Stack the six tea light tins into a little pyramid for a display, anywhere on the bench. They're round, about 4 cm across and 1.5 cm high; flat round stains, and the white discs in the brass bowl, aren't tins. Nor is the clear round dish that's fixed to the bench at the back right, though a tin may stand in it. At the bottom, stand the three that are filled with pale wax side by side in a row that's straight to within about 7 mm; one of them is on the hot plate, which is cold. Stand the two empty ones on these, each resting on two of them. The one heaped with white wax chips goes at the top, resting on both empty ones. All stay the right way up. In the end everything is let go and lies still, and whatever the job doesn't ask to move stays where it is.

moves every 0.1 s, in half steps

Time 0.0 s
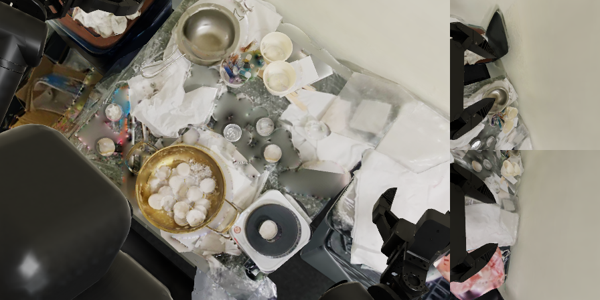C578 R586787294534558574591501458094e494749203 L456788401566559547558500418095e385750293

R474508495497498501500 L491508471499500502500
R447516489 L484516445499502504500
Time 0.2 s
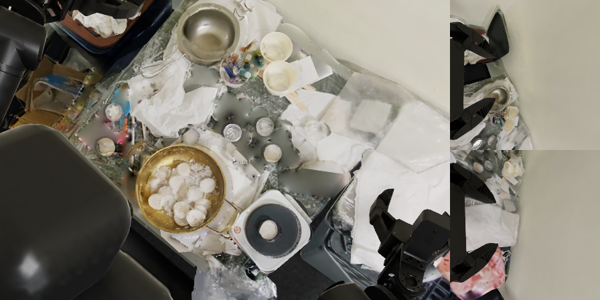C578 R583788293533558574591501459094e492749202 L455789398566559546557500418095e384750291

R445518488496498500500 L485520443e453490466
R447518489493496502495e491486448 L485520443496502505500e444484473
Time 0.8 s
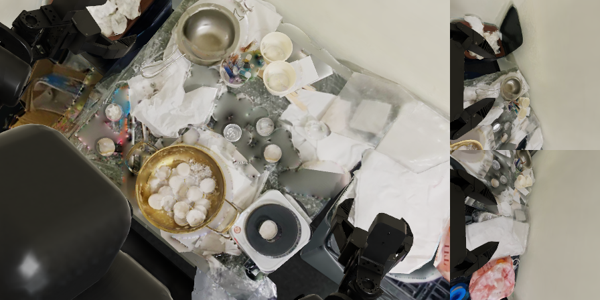C578 R565793289529565570593500462088e487745190 L449794380563565543555501417095e370745281

R444518490493494502500e501482458 L480520439495504509500
R447518489490494503495e508480456 L485522437493504506500
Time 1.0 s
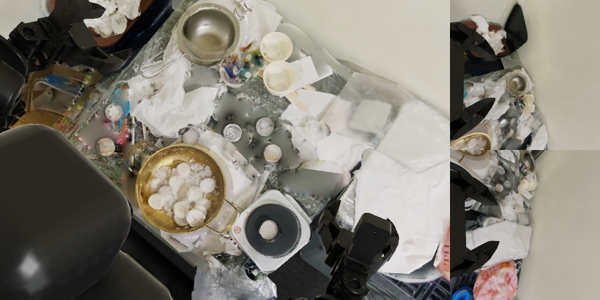C578 R560795288527567569593500464086e486744186 L447796374562568540554501416095e367743278

R440522484489494502500 L484524434495504509500
R450516492493496502500 L486520446495502507500e457474489
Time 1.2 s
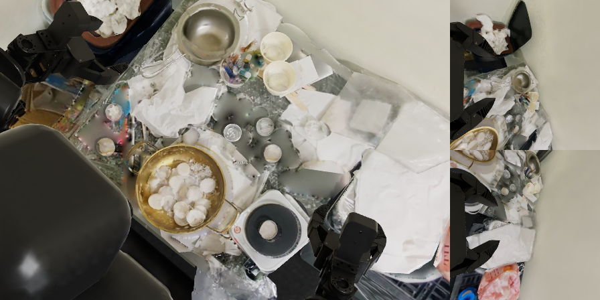C578 R554797287526570567594499465083e486742183 L446798368560570539553501416095e364741275

R448520490492494504495e503486475 L486520446495502507500e453472495
R445520488490494503500e508484471 L480524437494506511500
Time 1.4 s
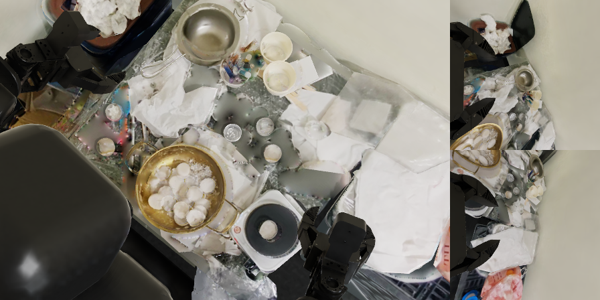C578 R549799285524572565594499467081e486741181 L444800363558572537553501415095e359738275

R459516491492494504500 L489520449493504506500
R457516495492494504495 L488518457495502507500
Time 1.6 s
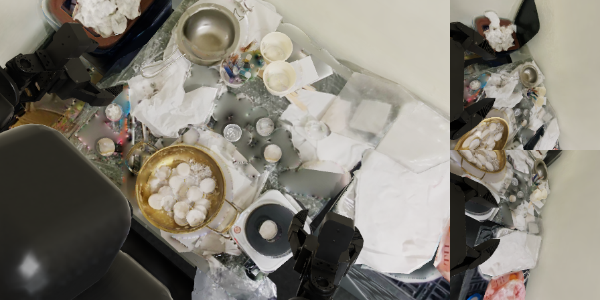C578 R545801284522574564595499469079e486740179 L443802358557574535552501414095e357737273

R450520490489494502500 L485524448494504511500e472478494
R442526489488492504494 L485528437491506512500e469476497
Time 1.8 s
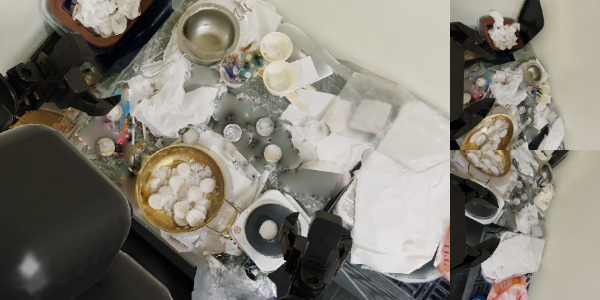C578 R540803283520577561596498471076e486740178 L441805353555577533550501414095e355735272

R448524490488492504495 L485526441494506511500
R455522490488494504495 L488524446494504511500
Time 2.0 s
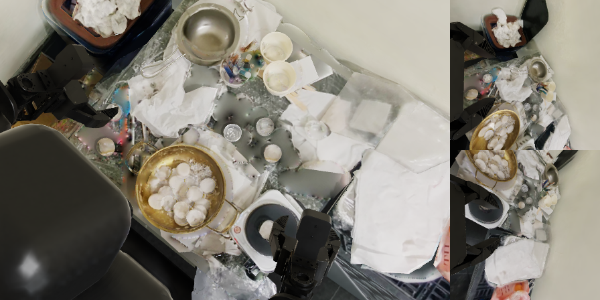C578 R535806282517580557596499473073e486739178 L440807347552580530549501413095e353733272

R456520492490494505500e517496495 L486526450491504512500
R462520494488492504500e522498498 L490522458494504511500e486492510
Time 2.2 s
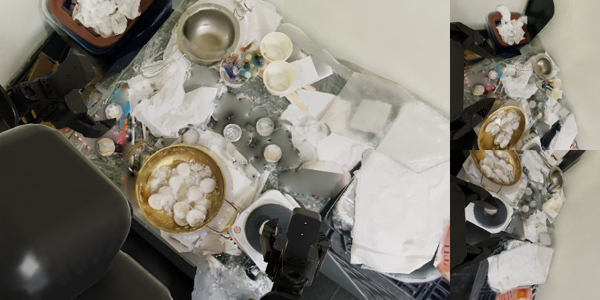C578 R531809281514583554597499475071e487739178 L438810343549583528548501412095e352732271

R470516495489492502500 L490520464494504511500e486492514
R480506501496496500500 L494512475495504507500
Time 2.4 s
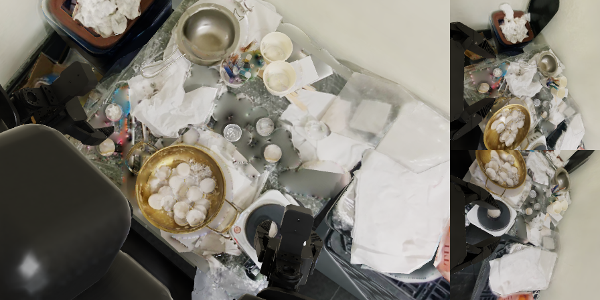C578 R528810280513585552597499478071e489739178 L437812340546585525547501412095e351732273

R484508498493496502500 L497510480496504505500
R482510498490494503500 L495512479495504507500
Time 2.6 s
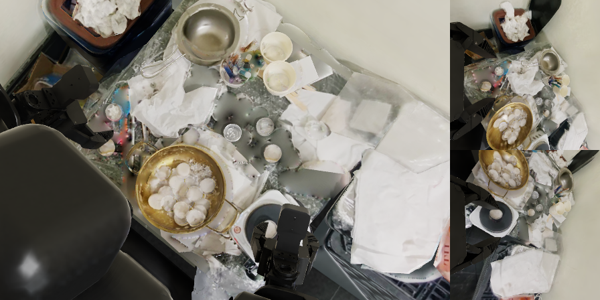C578 R526811280511587549598499479071e490740179 L437813337545586523546500411095e351732273

R487506501495494502500 L497510484495504507500
R489506500496496500500 L500506489498502506500
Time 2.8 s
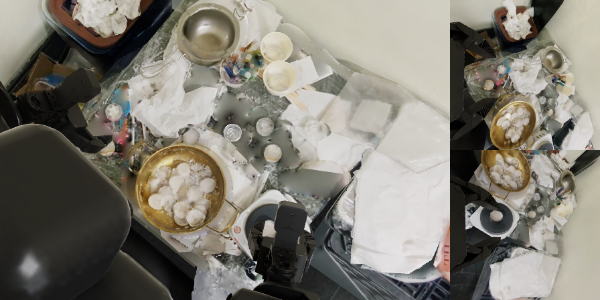C578 R525812280510587548598500481071e491740179 L436814336543588522545500411095e351732274

R488508498493496502500 L500504489499502504500
R487508500493496502500 L500506487497502503500
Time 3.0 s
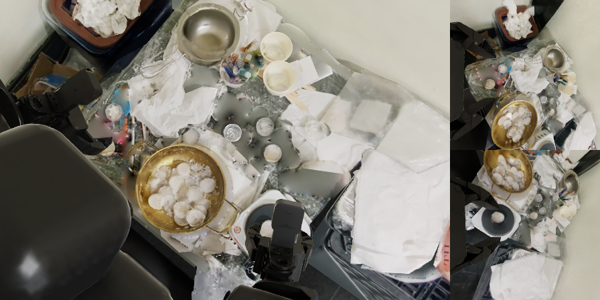C578 R523812279508589545598500482071e492740180 L436815335542588521544500410095e351732274

R492508499 L498508489498502506500
R490508498496498500500 L500508489498502506500
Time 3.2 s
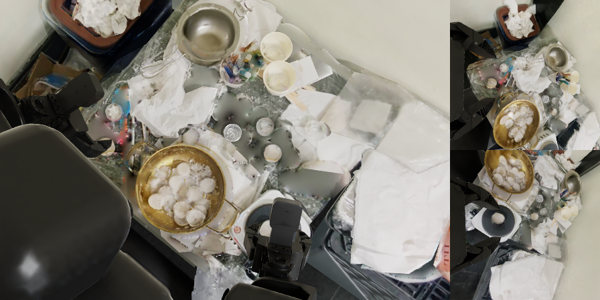C578 R522813279508589544599500483071e492741181 L435816333540590520544500410095e351733275

R492508497 L501504492
R496504500 L501502496
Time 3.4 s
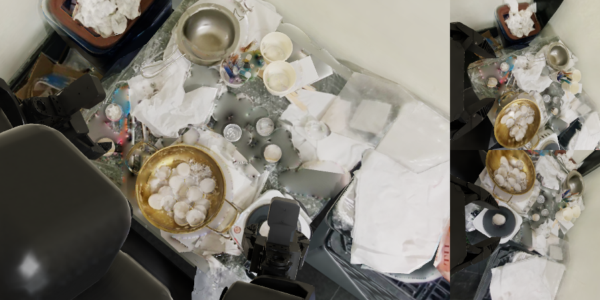C578 R522814279508590543599500483071e492741181 L435816333540590519543500410095e351733275

L499500497
L501500498
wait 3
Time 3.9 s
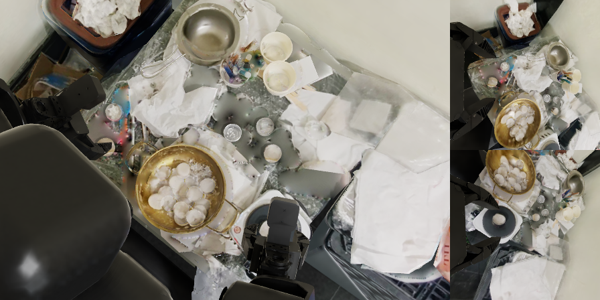C578 R522814279508590543599500483071e492741181 L435816333539590519543500410095e351733275

R490508503499500502486 L496516492499502502494
R482516508499500502486 L494534487498502506494
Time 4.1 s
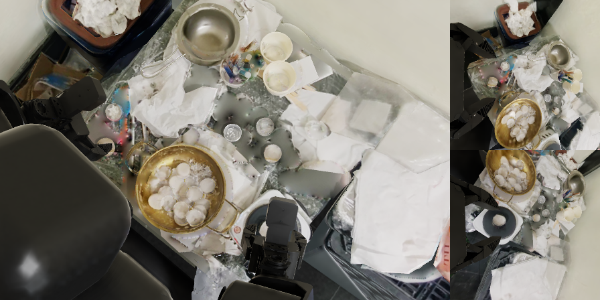C578 R520815279507590543599500483064e492741182 L435818332539590519543500410093e351733275

R484514509500500500489 L493540485495504509483
R491508507 L497536486495506509485
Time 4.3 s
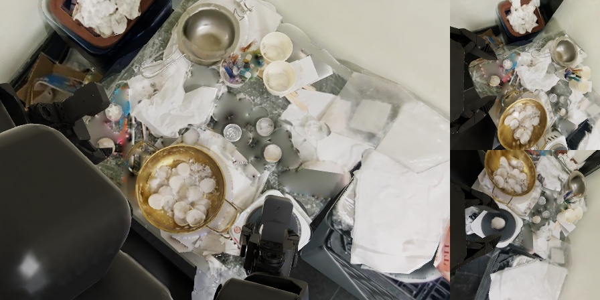C578 R519816280507590543599500483057e491742182 L434822330536592516541500409084e352734277

R496514505 L496532488496506511477
R499524504 L496532488496506511483
